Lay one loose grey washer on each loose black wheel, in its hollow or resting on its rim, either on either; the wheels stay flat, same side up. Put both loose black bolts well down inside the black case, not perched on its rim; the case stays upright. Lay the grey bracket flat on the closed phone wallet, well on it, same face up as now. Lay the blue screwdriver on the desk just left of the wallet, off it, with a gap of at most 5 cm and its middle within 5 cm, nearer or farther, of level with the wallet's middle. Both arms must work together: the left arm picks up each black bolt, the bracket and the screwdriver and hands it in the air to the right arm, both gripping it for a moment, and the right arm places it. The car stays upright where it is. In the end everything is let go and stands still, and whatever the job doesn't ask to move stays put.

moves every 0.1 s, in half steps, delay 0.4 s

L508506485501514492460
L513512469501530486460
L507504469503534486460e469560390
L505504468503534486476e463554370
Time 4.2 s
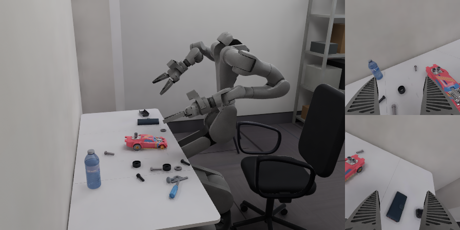C520 R474641763424564492460463584119e582606829 L489649634407536494505528596119e650614662

L509514469502534482485
L509516467502532480500
L512520465500532476500
L516524461501530474500e461454347
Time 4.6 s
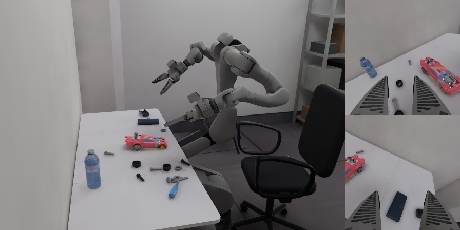C520 R474641763424564492460463584119e582606829 L492652629411544509522525594066e647621652

L520530460499524472500e466426356
L528544459497520466500
L531552467496510461500
L529554469494502461500e455420411
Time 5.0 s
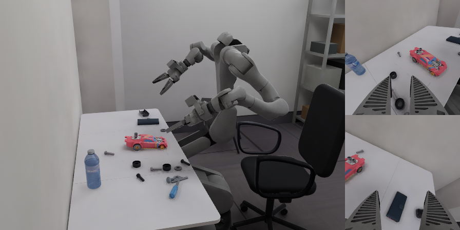C520 R474641763424564492460463584119e582606829 L496657621425559531549517585050e637624623

L528556477492492463500e459424428
L530558481489484465500
L527552495491480469500
L520544500490478475500
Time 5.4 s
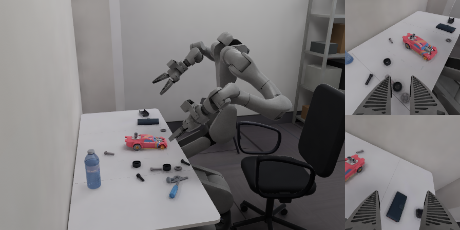C520 R474641763424564492460463584119e582606829 L502665614445575537560505580050e629611600

L508524501493484485500e464486478
L504516502493486489500e472422463
L508524499489482487500
L518532498488480483500e452390459
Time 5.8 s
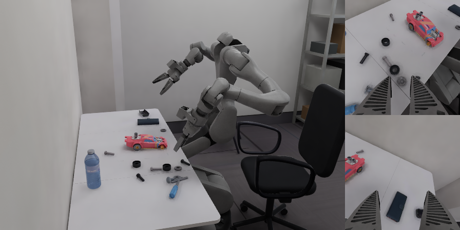C520 R474641763424564492460463584119e582606829 L507676610459587528552497585050e621602590

L520528498490482483500e455412469
L520524500491482485500e454436475
L516520500491484487500e458458482
L510516497493488491500
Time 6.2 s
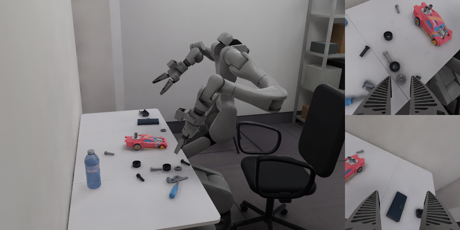C520 R474641763424564492460463584119e582606829 L507680611463591520542496591050e615594584

L504514496495492493500
L502512500497492494500e473462491
L500510500496492496500e471454491
L510516503497492494500
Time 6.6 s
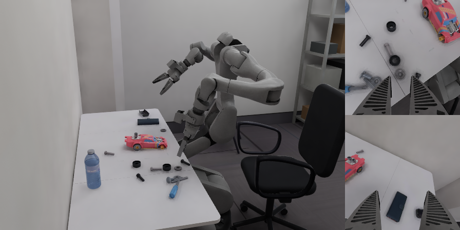C520 R474641763424564492460463584119e582606829 L510684612469594512532498595050e608583580

L510510503498496496500
hold
hold
hold
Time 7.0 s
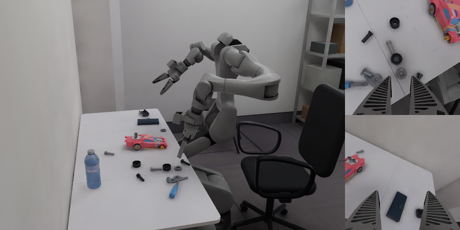C520 R474641763424564492460463584119e582606829 L510686612472596508526500597050e603578579

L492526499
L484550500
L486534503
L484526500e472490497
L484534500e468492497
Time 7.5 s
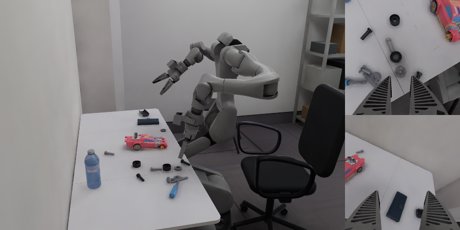C520 R474641763424564492460463584119e582606829 L511688612473596507525500597050e601577578

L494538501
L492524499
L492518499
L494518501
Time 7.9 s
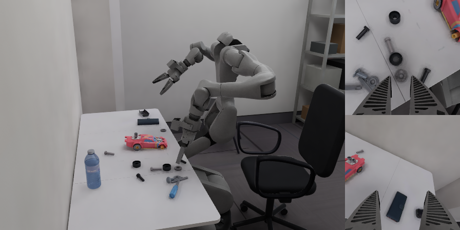C520 R474641763424564492460463584119e582606829 L508696612473596507525500597050e597576578

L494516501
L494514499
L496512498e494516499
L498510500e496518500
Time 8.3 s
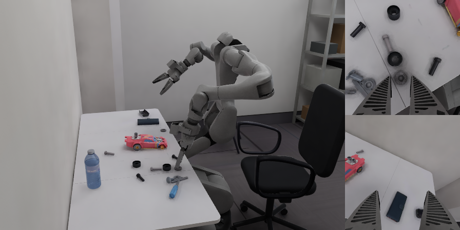C520 R474641763424564492460463584119e582606829 L507700612473596507525500597050e593576578

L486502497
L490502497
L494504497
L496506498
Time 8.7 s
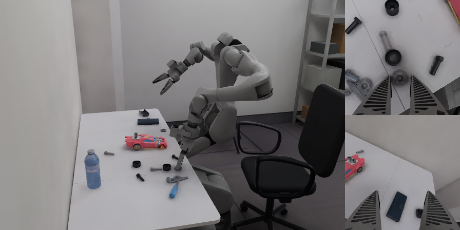C520 R474641763424564492460463584119e582606829 L507704613474596508525499597050e591577578

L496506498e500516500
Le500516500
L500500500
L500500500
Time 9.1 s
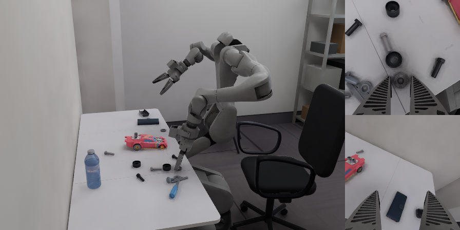C520 R474641763424564492460463584119e582606829 L506705613473596507525500597050e591578577

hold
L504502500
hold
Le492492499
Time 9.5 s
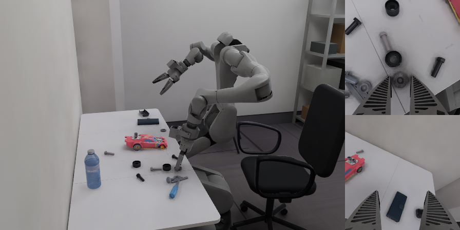C520 R474641763424564492460463584119e582606829 L506705613473596508525499597050e591579578

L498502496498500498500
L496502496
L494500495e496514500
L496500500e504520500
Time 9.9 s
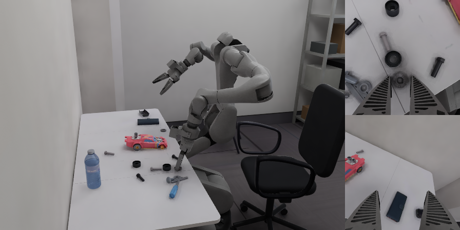C520 R474641763424564492460463584119e582606829 L506705613473596507525500597050e592580578

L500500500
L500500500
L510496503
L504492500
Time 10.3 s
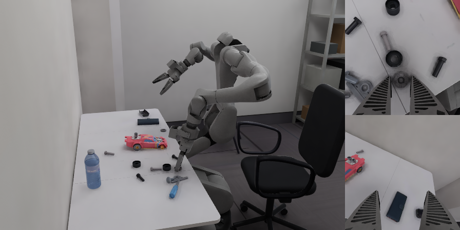C520 R474641763424564492460463584119e582606829 L506706613474596507525500597050e590579577

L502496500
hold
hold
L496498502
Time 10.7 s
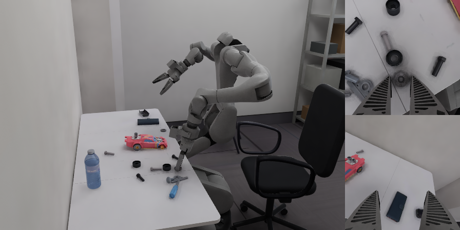C520 R474641763424564492460463584119e582606829 L507705612474596507525500597050e591579577

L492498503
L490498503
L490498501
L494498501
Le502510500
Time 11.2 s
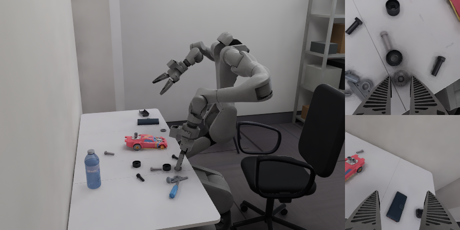C520 R474641763424564492460463584119e582606829 L507705613474596507525500597050e591579577

Le502510500
L492494499
L496496500
hold
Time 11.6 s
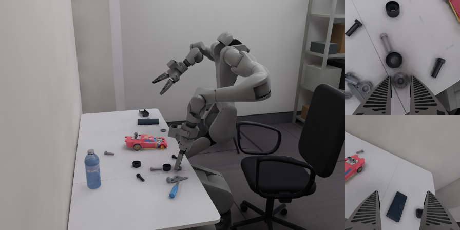C520 R474641763424564492460463584119e582606829 L506705613474596507525500597050e590578577

hold
hold
hold
hold
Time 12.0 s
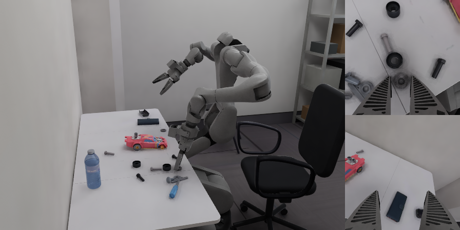C520 R474641763424564492460463584119e582606829 L505704613474596507525500597050e590579577

L502504500
L500506500
L498504498
L496500498
L496500498
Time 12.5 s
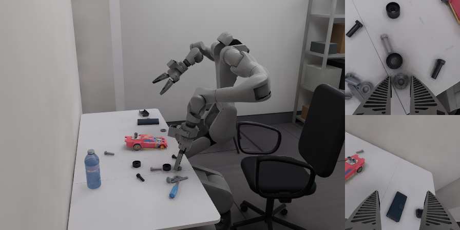C520 R474641763424564492460463584119e582606829 L505704613474596507525500597050e590579577

L496500498
L496500498
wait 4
L500500500500500500477
L500500500500500500477
L500500500500500500492
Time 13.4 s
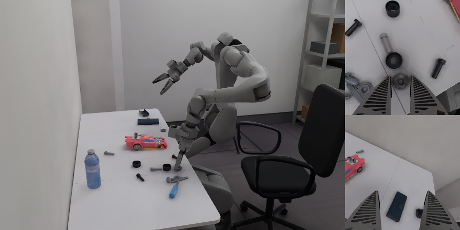C520 R474641763424564492460463584119e582606829 L505705613474596507525500597050e590579577

L500500500500500500494
L500500500500500500494
L500500500500500500494
L506480499500500500504
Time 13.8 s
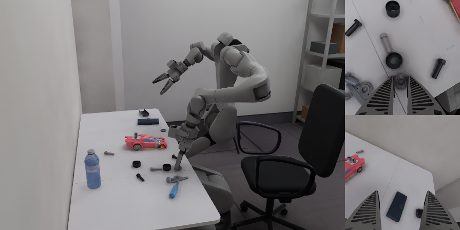C520 R474641763424564492460463584119e582606829 L505705613474596507525500597034e590579577

L512458497
L516444500
L514440501
L508464503
L506490503
L504498502
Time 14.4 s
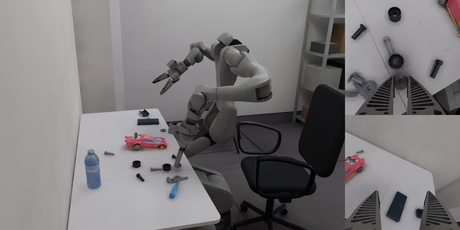C520 R474641763424564492460463584119e582606829 L506699612473596506525501597034e593579578

L504498502
L502498504
L502498504
hold
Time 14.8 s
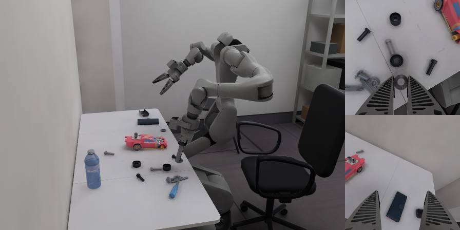C520 R474641763424564492460463584119e582606829 L507693612474596507525500597034e595579578

hold
hold
hold
L486500501501494506500e508506501
L454498499502480516500e510512501
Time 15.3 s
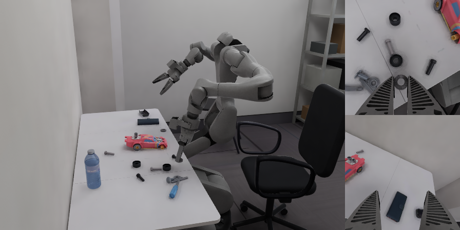C520 R474641763424564492460463584119e582606829 L507693612474596507525500597034e596579578

L434496495504470522500e510516501
L448496495504474517500e506512501
L478500498503486506500e502508500
L492500499
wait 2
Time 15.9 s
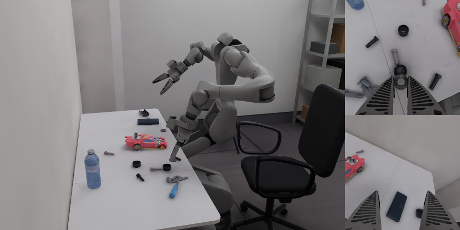C520 R474641763424564492460463584119e582606829 L498692612463593504511501599034e597581578

hold
hold
hold
hold
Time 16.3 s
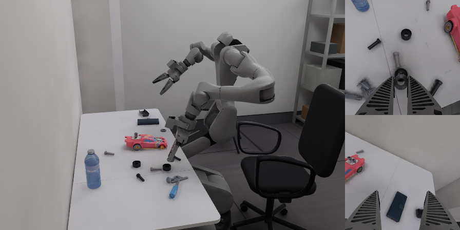C520 R474641763424564492460463584119e582606829 L496692612461592503508500600034e597581578

L488508501
L478512502
L472510503
L476508504
L486508503e490516499
L494510501e502526500
L486500497
L492502495
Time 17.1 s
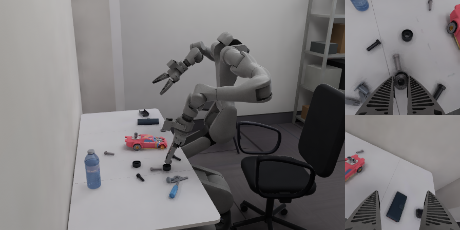C520 R474641763424564492460463584119e582606829 L492694611461592503507500600034e593580578

L498508496
L498506498e508526501
L498506498e510532503
L488500495
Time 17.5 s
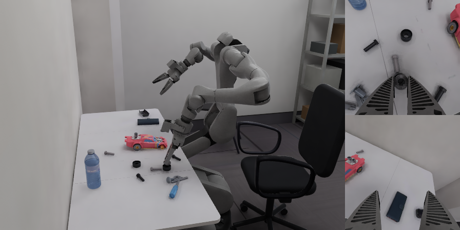C520 R474641763424564492460463584119e582606829 L491696612461592503507499600034e591583578

L492500497
hold
hold
hold
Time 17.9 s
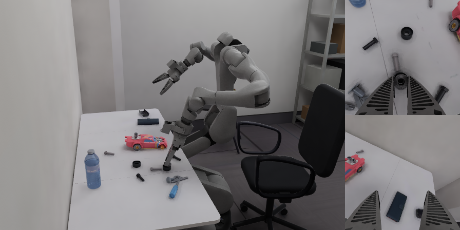C520 R474641763424564492460463584119e582606829 L492698612462592503507499600034e592587578

hold
hold
hold
L500500500500500500517
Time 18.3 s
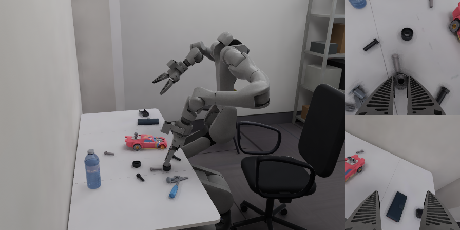C520 R474641763424564492460463584119e582606829 L491698612461592503507500600034e592587578

L500500500500500500517
L500500500500500500511
hold
hold
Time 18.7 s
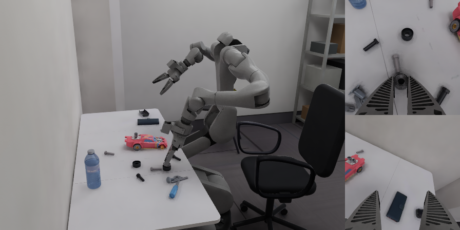C520 R474641763424564492460463584119e582606829 L491698612461592503507500600036e592587578

hold
hold
L500478500
L500456500
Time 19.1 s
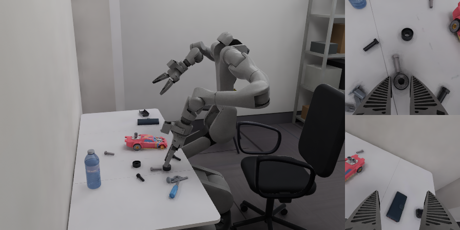C520 R474641763424564492460463584119e582606829 L491698612461592503507500600049e592587578

L506456503498502500479
L508466505498502500479
L508482505500500498492
L506496503
L504502500e504508500
Le504508500
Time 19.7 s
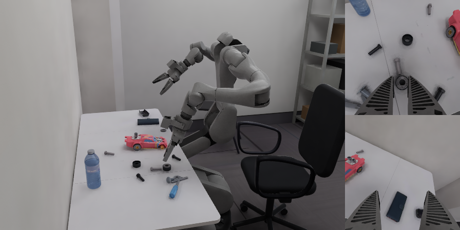C520 R474641763424564492460463584119e582606829 L490690611460592502507501600031e593586578

hold
hold
hold
hold
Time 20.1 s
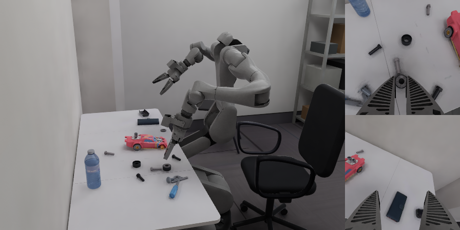C520 R474641763424564492460463584119e582606829 L491689612461592502507501600027e594586578

hold
hold
L504502500502498500500e510504501
L514508497504488502500e526506503
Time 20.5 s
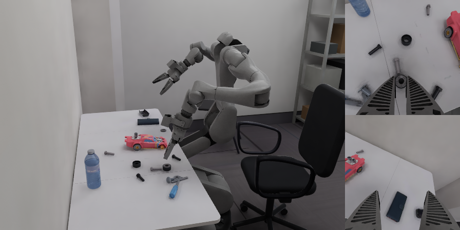C520 R474641763424564492460463584119e582606829 L491689612461592502507501600027e594586578

L529514491506476503500e546506507
L552524483508466501500e561502510
L572526465508458499500e575492514
L592528447505452494500e581480518
L605526434501452492500e576468520
L603518432497456492500e568462519
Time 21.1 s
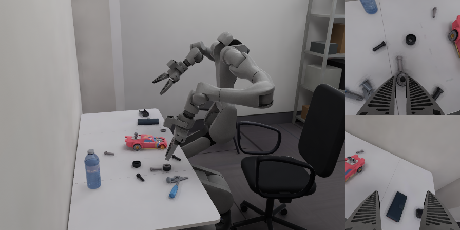C520 R474641763424564492460463584119e582606829 L494690610459591500495498600027e600587579

L594514441497464492500e553464517
L564508462499478494500e533474511
L532504485498492496500e514488505
L508500499
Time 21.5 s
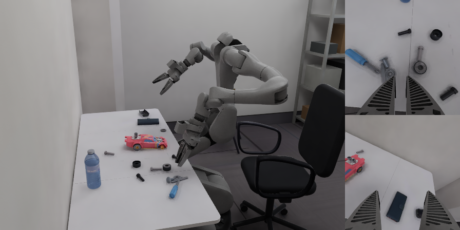C520 R474641763424564492460463584119e582606829 L509693597462592488464497593027e614583582

hold
hold
hold
hold
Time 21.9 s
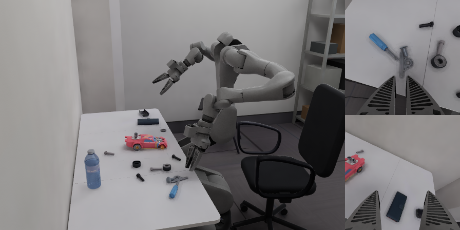C520 R474641763424564492460463584119e582606829 L520694590467593482452501588027e620579584

hold
hold
hold
L494518497
L488530495
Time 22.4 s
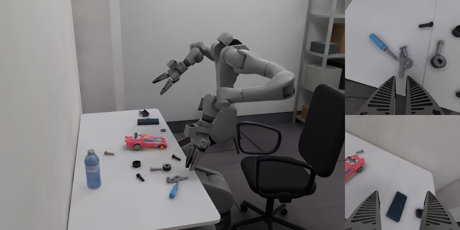C520 R474641763424564492460463584119e582606829 L520694591467593482452501588027e620579584

L483528488
L487514491e496520500
L489512493e500522502
L489514489
L489514489
L491510493
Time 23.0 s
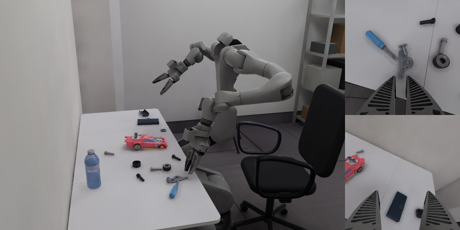C520 R474641763424564492460463584119e582606829 L519699591468593482452500588027e617580583

L491508493
L493508493
L493508493
L494506495
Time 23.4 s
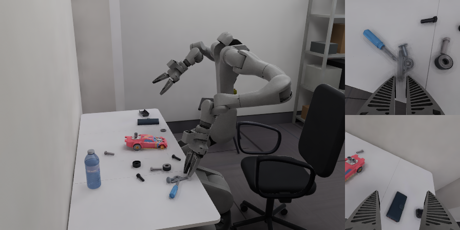C520 R474641763424564492460463584119e582606829 L518702590468593482452500588027e616583583

L494506495
L495506493
L495504493
L494502495
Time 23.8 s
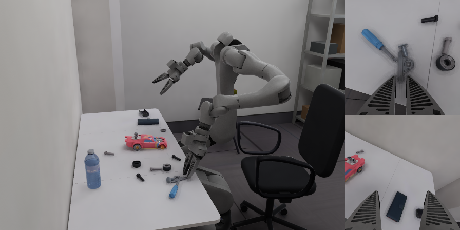C520 R474641763424564492460463584119e582606829 L517704590468593482452500588027e615584582

L496500496
L496500496
L498500496
L498500496
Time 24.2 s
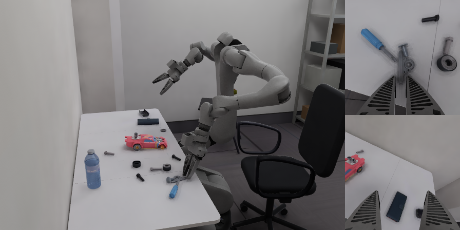C520 R474641763424564492460463584119e582606829 L516705589468593482452500588027e614584582

hold
hold
hold
hold
L500500500502500500478
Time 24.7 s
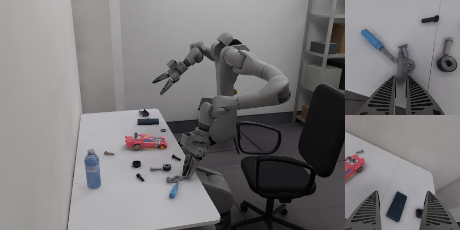C520 R474641763424564492460463584119e582606829 L516705589467593482452500588027e614584582

L500500500502500500478
L500498500500500500495
hold
hold
hold
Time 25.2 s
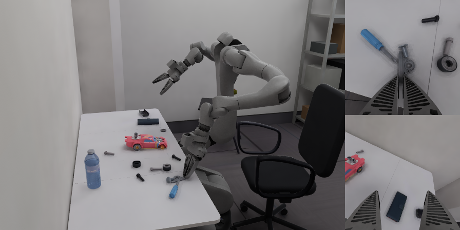C520 R474641763424564492460463584119e582606829 L516705589467593482452500588010e614584582

L513484507
L529470515
L528450517500504500492
L519432510500508500492
L514458505500506498492
L514494505
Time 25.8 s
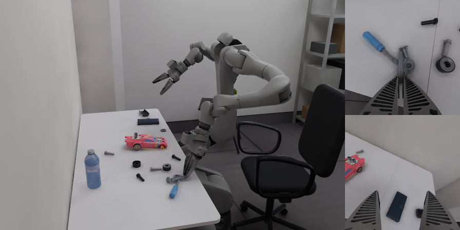C520 R474641763424564492460463584119e582606829 L516703589466592482452500588010e615584582

L506502503e506508503
Le506508503
L500502504
L502502504
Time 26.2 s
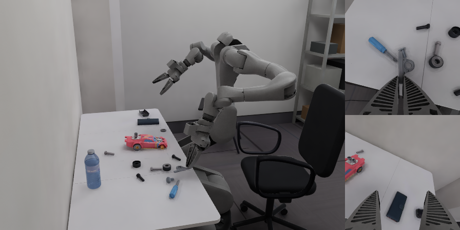C520 R474641763424564492460463584119e582606829 L519692590466592482455500589010e623580585

hold
hold
hold
hold
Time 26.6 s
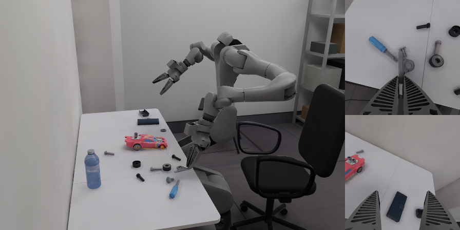C520 R474641763424564492460463584119e582606829 L520692591466592482455501589010e623581585

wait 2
R498500498e498502500
R491500491498498502500e496506498
R480498482494496503500e492512495
R471496471490494503500e487520493
R462492462487494505500e479524492
R450488455487492509500e473528489
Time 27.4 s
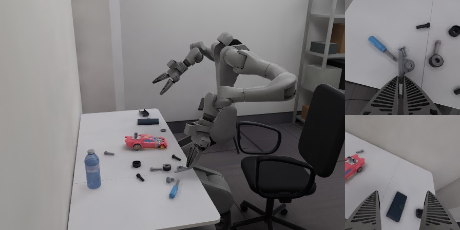C520 R474641763424564492460463584119e581606829 L520692591466592483455500589010e623581585

R445484446487488509500e469530487
R442482438487484509500e463532486
R436476433487482513500e459534484
R439476426487480513500e458534482
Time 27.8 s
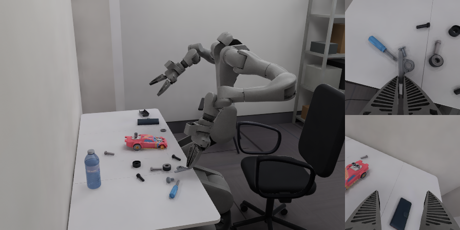C520 R468642756423562484457468584119e578610828 L520692591466592483455500589010e623581585

R442476420489478511500e450532481
R442474418493476511500e442528480
R444472416495474514500e440524480
R448476414499472514500e440520480
